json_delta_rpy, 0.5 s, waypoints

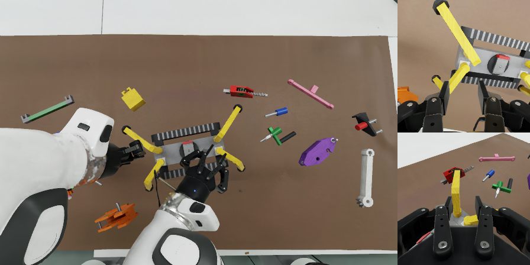R 471 -53 175, 70 -49 -52, -58 -82 -1, 40. L 460 167 220, 2 -19 -98, 40 -90 18, 40. Camera 462 0 748, 11 0 -99, 0 -100 0

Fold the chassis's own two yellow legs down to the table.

{"right": {"position": {"x": 50.0, "y": -15.6, "z": -31.1}, "rotation": {"roll": -3.9, "pitch": -4.8, "yaw": 1.1}}, "left": {"position": {"x": 43.1, "y": 6.5, "z": -12.9}, "rotation": {"roll": 5.2, "pitch": 9.1, "yaw": 26.0}, "grip": 0.45}}
